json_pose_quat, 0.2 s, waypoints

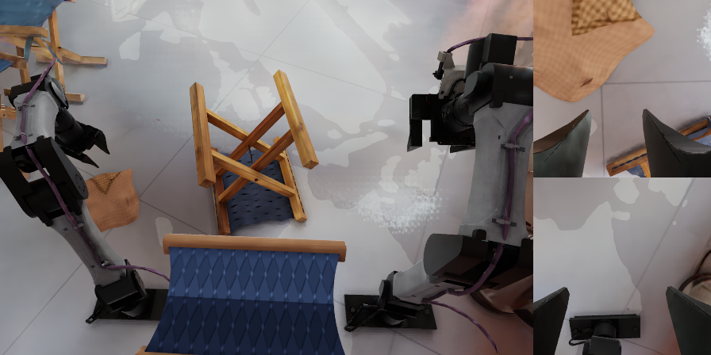R 273 -358 320, 49 -2 -87, -2 -100 1, 87. L 359 468 148, 14 8 -99, 92 -38 10, 45. Camera -175 -33 854, 56 3 -83, 3 -100 -2
{"right": {"position": [0.273, -0.358, 0.320], "rotation": [0.007, 0.967, -0.011, 0.254], "gripper": 0.087}, "left": {"position": [0.359, 0.468, 0.148], "rotation": [0.008, 0.828, 0.555, 0.081], "gripper": 0.045}}

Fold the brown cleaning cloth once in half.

{"left": {"position": [0.378, 0.495, 0.123], "rotation": [0.004, 0.752, 0.656, 0.069], "gripper": 0.039}}
